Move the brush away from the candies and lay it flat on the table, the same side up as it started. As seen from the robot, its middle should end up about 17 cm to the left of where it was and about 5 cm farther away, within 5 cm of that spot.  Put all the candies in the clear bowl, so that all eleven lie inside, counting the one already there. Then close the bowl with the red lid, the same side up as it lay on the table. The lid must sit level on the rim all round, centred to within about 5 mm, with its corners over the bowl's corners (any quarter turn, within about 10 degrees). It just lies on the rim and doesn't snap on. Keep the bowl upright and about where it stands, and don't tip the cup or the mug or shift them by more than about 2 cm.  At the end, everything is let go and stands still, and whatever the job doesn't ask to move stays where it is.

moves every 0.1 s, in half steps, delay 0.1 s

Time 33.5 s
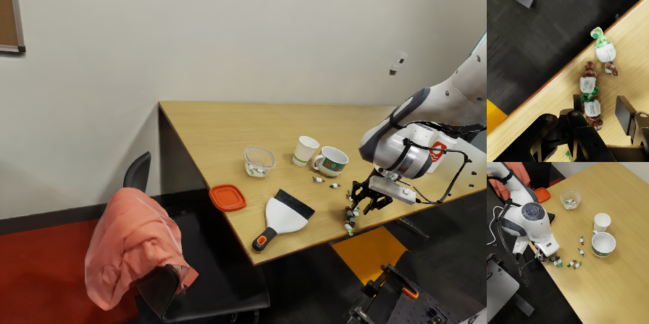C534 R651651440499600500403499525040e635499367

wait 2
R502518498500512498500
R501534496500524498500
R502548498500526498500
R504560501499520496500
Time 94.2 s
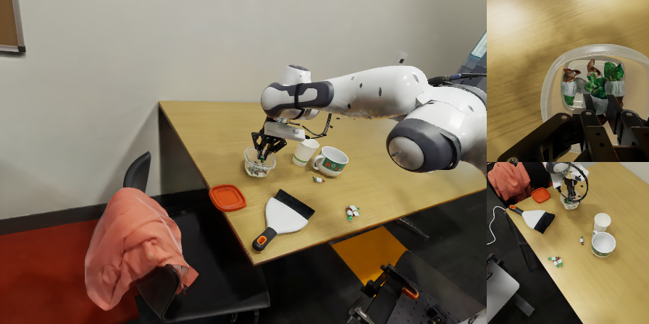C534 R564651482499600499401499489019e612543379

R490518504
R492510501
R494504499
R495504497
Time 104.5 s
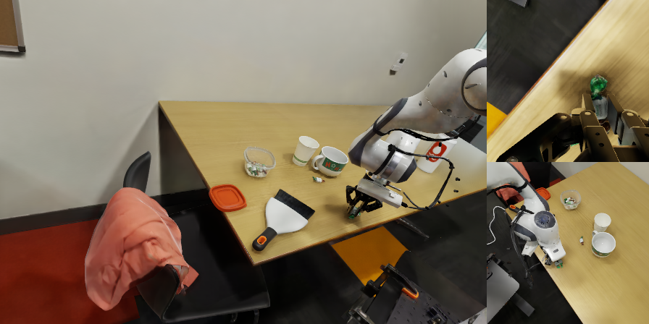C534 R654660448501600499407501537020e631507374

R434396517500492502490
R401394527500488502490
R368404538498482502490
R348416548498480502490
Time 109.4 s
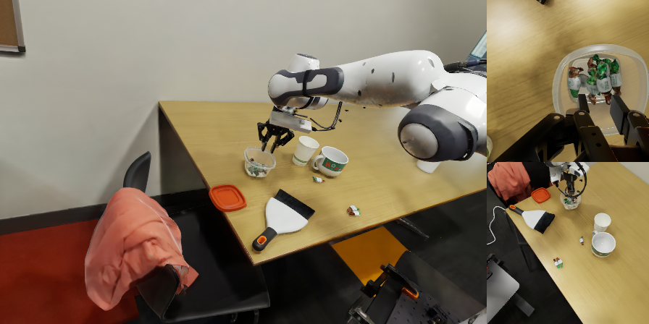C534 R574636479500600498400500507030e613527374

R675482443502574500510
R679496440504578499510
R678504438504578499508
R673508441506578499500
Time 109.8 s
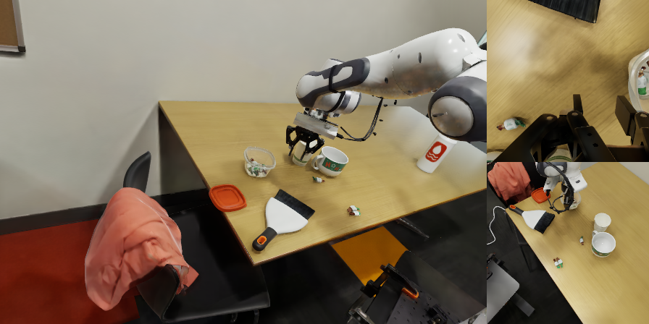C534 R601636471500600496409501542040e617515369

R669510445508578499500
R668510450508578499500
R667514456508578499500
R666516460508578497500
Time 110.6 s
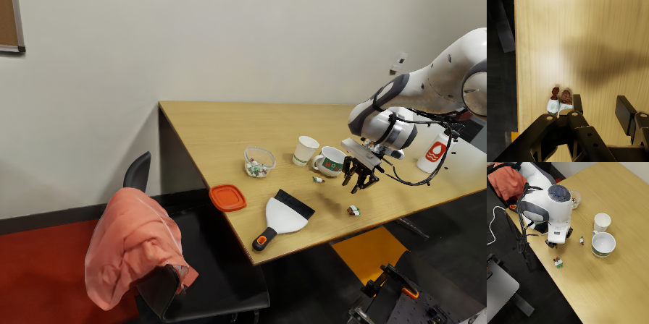C534 R648645455498600495455503589040e624507368

R566536507510534496500
R541544517510524496500
R521536527509514494500
R513524530509508492500
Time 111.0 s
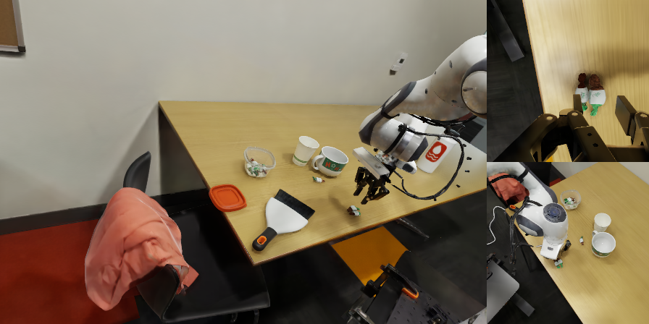C534 R656651452496600496468503595040e626508371

R510512533509504492500
R508504537509504494500
R508500537509504494500
R508500537509504494500
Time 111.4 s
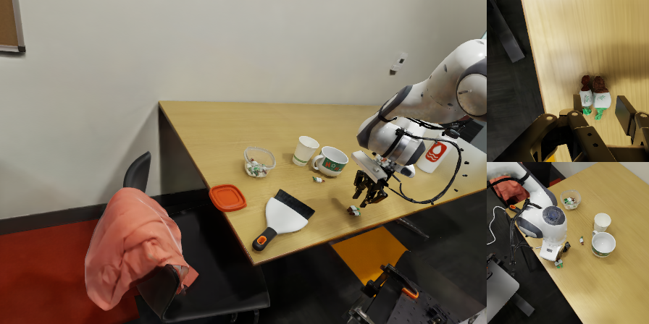C534 R656652452497600497468502595040e626509371

R505500532507504495500
R504504524503504495500
R502504514
R503504508
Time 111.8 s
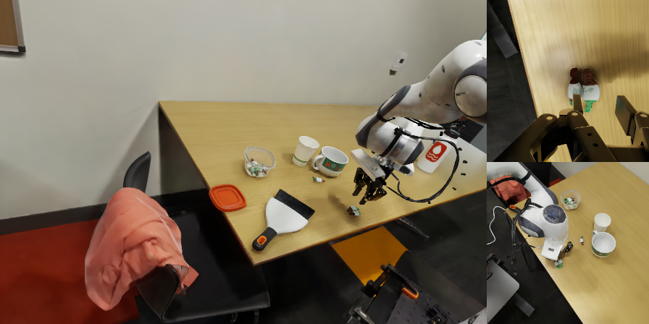C534 R656652456499600500470500595040e626510372

hold
hold
hold
R499496496
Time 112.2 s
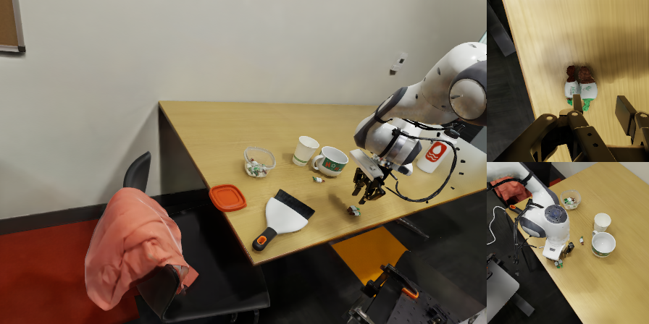C534 R657652456500600500470500595040e625511373

R497496496
R497496496
R497496496
R497496496
R497496496
R497496496
R508508488500490502500
R517520481500482502500
R517538481500482502500
R516550485500486502500
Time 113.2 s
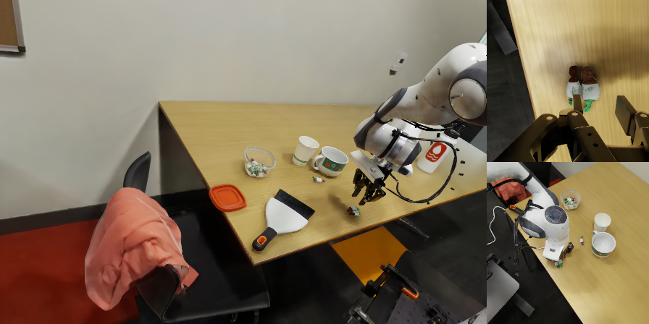C534 R658654455500600499465501594040e626511374

R511552492502490502500
R510554496502494500500
R508550501
R507546505
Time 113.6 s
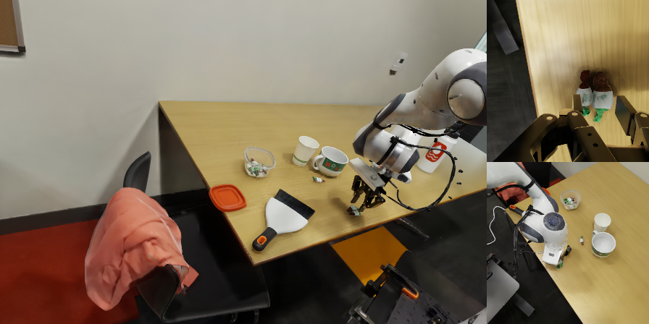C534 R658660453499600498463501593040e627513376

R508536509
R510526511
R510518511
R510514511
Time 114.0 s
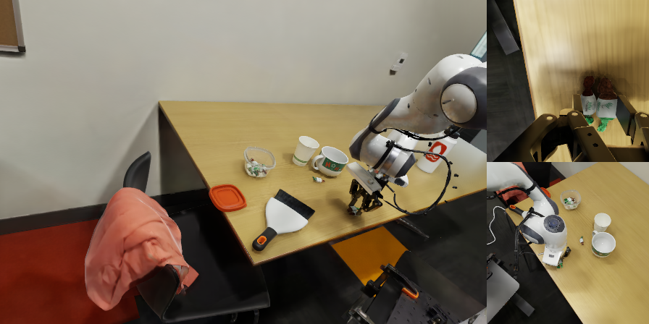C534 R658663453500600498463502593040e626516378

R508512509504496501492
R507512507502496500492
R505508503502498500489
R504508501500498498492
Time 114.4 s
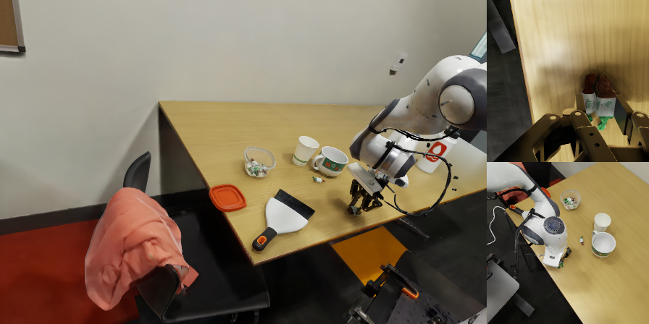C534 R659663454499600500462500593035e627516378

R504508499500498498487
R504508499500500498487
R504508499500500498465
R504508499500500498466
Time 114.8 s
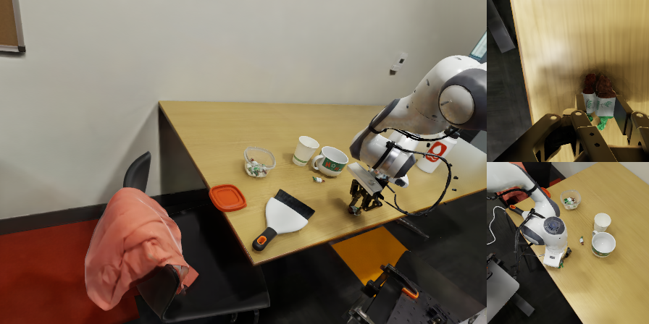C534 R659663454499600500462500592034e627516378

R504506499500500498466
R504506499
R502502500
R502500500
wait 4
R502482500
R502462500
R488432502500494498490
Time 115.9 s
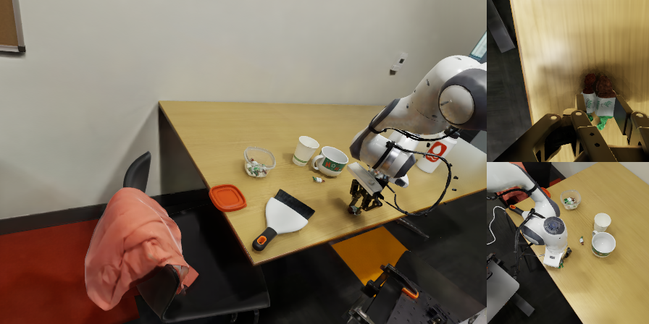C534 R659662455500600501461499592028e626515377

R474404500498490500468
R430388506496478503476
R392376508495468505485
R354382512493456507494
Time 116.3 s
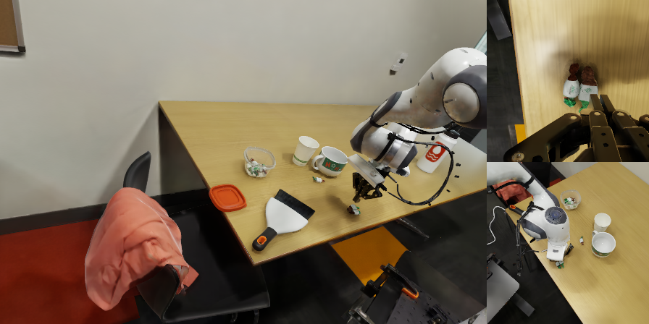C534 R651650460502600502448499585000e624511372

R335392517493448505500
R327408521493444505500
R330418526492440503500
R333430530494436501500
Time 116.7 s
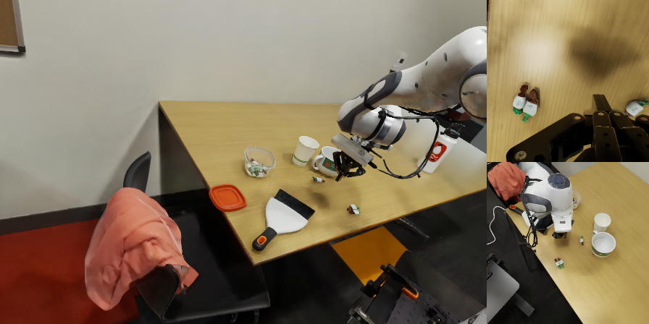C534 R627639465500600502428498569000e621508366

R334438536494434501500
R334450540494432499500
R335460546493430497500
R336474550493430495500
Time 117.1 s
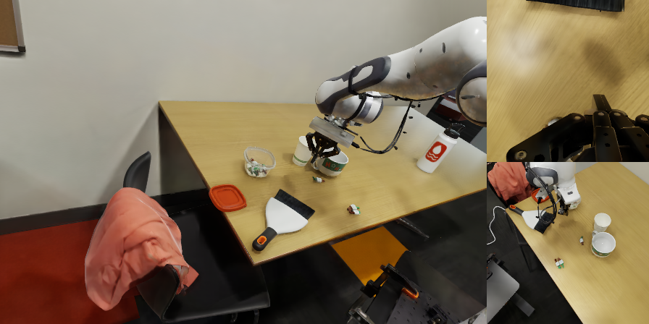C534 R595631472498600502407497536000e617512366

R337486555495430495500
R349514557495434495500
R360536560497438494500
R401564551497454494500
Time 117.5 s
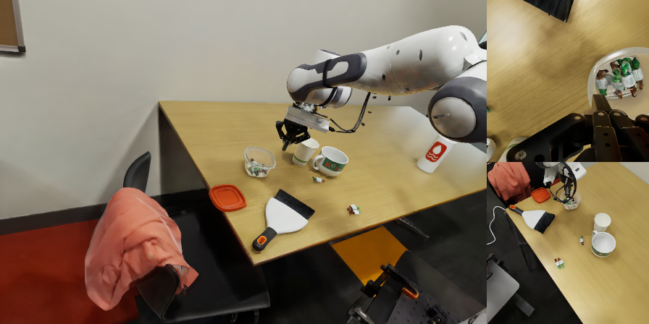C534 R573632477497600501400497507000e614523371

R436584541497466492500
R471582531497480492500
R490572524497488494500
R499548516499494496500
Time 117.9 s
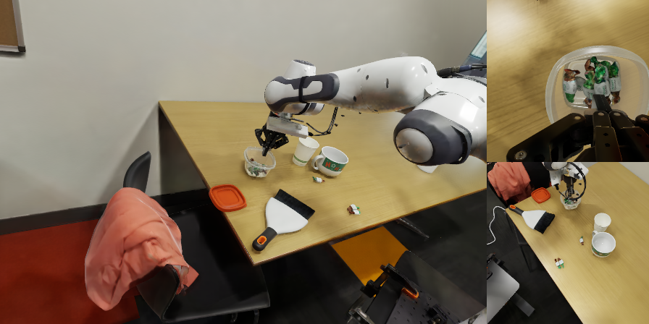C534 R564649481499600499400499493000e612539378

R500530512
R498506511
R496488511
R496478511
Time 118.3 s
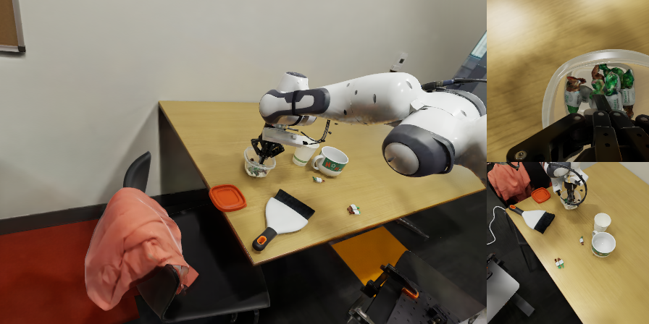C534 R565655481500600499400500492000e612545379

R496474511
R498476511
R499478508
R501480506
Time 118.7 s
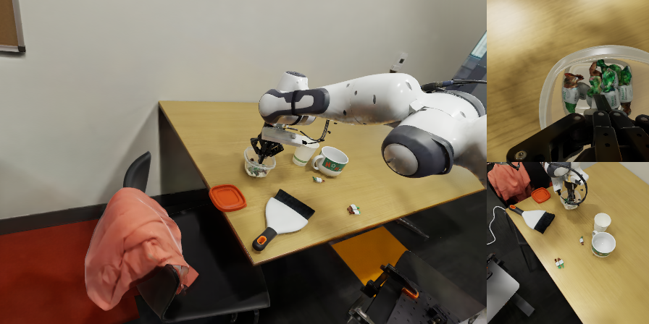C534 R564654482499600500400499492000e612545380

R502486502
R504490497
R503492493
R503494491
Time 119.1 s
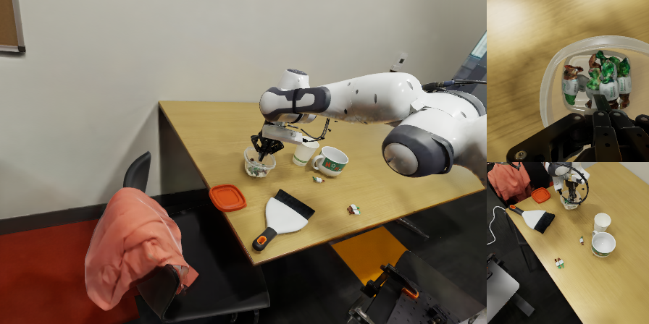C534 R564652483499600501400499492000e612545380

R503494491
R503496493
R503498495
R503500495
